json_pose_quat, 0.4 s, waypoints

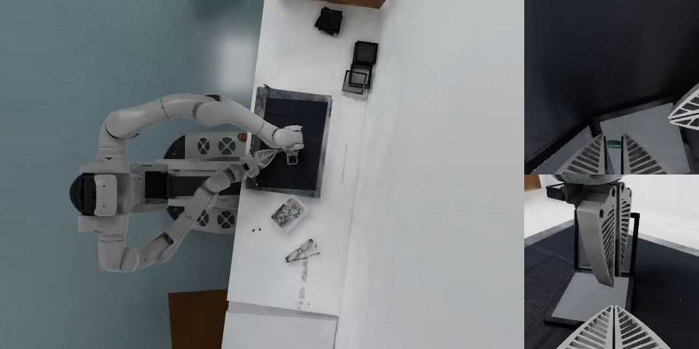R 553 156 24, 76 43 -49, 49 -87 0, 0. L 616 198 23, 0 -1 -100, -100 -9 0, 15. Camera 495 112 2003, 0 -3 -100, 100 1 0
{"right": {"position": [0.553, 0.156, 0.024], "rotation": [0.126, -0.836, -0.222, -0.487], "gripper": 0.000}, "left": {"position": [0.616, 0.198, 0.023], "rotation": [0.001, 0.737, -0.675, 0.003], "gripper": 0.015}}

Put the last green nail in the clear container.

{"right": {"rotation": [0.126, -0.836, -0.221, -0.486]}, "left": {"position": [0.615, 0.194, 0.051], "rotation": [0.001, 0.738, -0.675, 0.002], "gripper": 0.012}}
